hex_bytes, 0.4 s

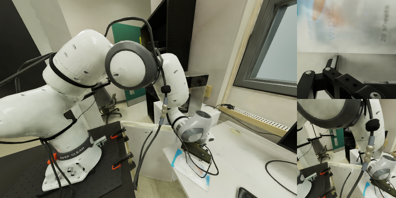R 253 597 345, 0 100 1, -78 0 62, 88. Camera 642, -3 42 91, 100 7 0

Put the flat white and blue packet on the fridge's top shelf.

8B58247F37F4812798000
